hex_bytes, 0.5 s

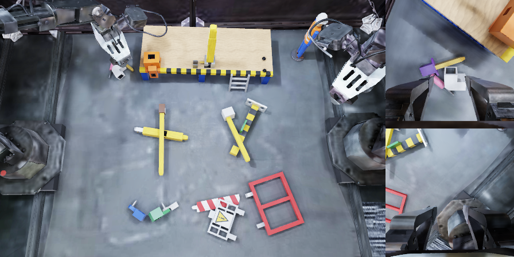R 339 575 273, 0 100 0, 76 0 65, 39. L -215 727 458, 7 100 6, 55 1 -84, 43. Camera 787, 0 95 31, 100 0 0

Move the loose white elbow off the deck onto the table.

8008008008008008005E97F88088488077FD804522
